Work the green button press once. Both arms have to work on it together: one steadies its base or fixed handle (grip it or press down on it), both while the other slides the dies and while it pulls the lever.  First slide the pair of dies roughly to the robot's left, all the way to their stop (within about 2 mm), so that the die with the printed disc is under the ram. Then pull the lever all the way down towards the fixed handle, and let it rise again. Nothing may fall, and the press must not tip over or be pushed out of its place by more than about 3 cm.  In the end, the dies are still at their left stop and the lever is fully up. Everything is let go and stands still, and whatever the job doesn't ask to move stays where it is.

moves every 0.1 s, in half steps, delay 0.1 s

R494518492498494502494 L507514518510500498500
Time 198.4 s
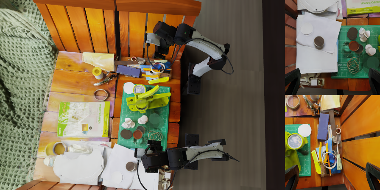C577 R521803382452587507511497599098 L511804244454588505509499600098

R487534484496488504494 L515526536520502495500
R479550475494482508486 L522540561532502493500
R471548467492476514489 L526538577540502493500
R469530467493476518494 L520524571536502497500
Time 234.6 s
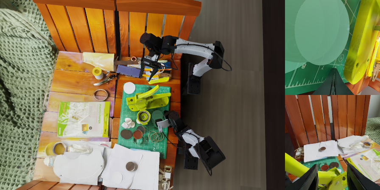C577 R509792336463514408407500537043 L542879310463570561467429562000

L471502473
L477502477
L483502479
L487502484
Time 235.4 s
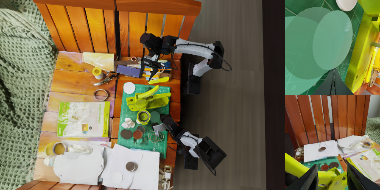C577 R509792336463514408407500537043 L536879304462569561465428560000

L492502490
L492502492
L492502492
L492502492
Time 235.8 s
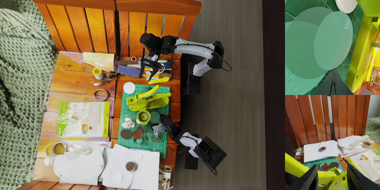C577 R509792336463514408407500537043 L536879304463569562466428561000

L492502492
L492502492
L492502494
L492502494
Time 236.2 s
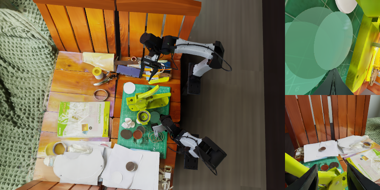C577 R509792336463514408407500537043 L536879304463569562467428561000

L492502494
L492502494
L494502496
L494502496
L494502496
L494502496
L494502496
L494502496
L496502498
L496502498
L496502498
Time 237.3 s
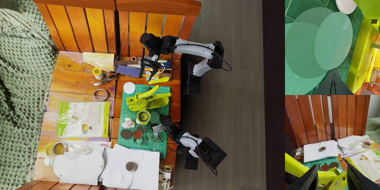C577 R509792336463514408407500537043 L535879303462570561466428561000

hold
hold
hold
hold
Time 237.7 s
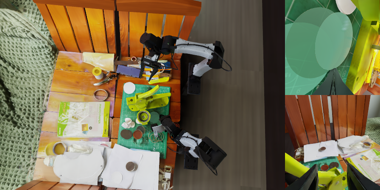C577 R509792336463514408407500537043 L535879303461570561466428561000

hold
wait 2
L506490502
L510480502
L510446492
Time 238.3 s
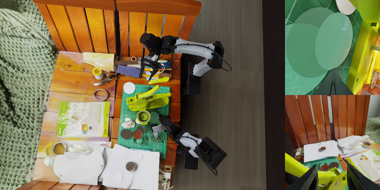C577 R509792336463514408407500537043 L535879303461570559466429562000

L508412488
L503376484510506498530
L503362478512512496530
L513384470510518492540
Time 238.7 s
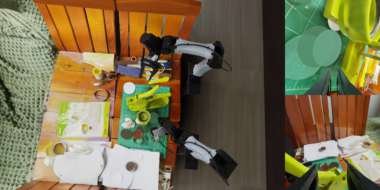C577 R509792336463514408407500537043 L531866296453571553463430561021

L525408471508524488531
L536442497510530490520
L537458523514530494505
L533466543520530501500
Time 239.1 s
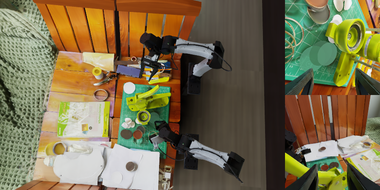C577 R509792336463514408407500537043 L530856285455576547457435563060

L519458547524526505500
L508452548526524509500
L504450548526522511500
L503452544524518511500
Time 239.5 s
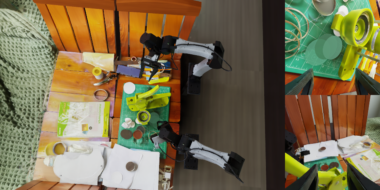C577 R509792336463514408407500537043 L533857285460577549457437565060

L501460538520514509500
L501472528516510507500
L501486518510506502500
L502494510506504500500
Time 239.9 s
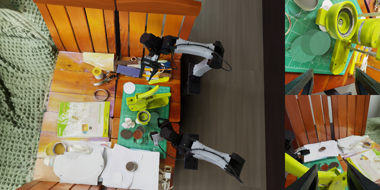C577 R509792336463514408407500537043 L533852290460571557464430562060

L502498504
hold
hold
L500504498
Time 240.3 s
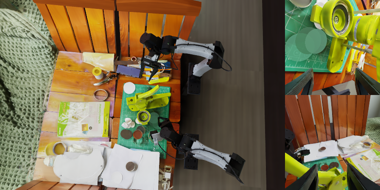C577 R509792336463514408407500537043 L533851291461570560466428561060

L500504496
L500504496
L500504498
L500504498
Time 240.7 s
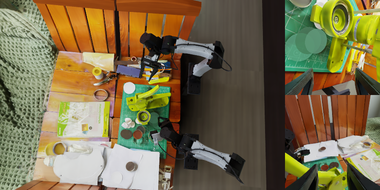C577 R509792336463514408407500537043 L533851291461570560466428561060

L500504498
L500504498
L500504498
L500504498
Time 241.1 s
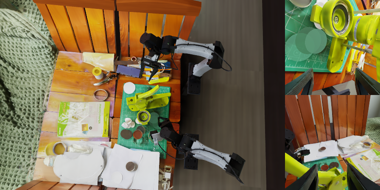C577 R509792336463514408407500537043 L533851291461570560466428561060

hold
hold
hold
hold
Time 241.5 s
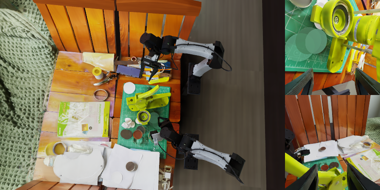C577 R509792336463514408407500537043 L533851291461570560466429561060

done
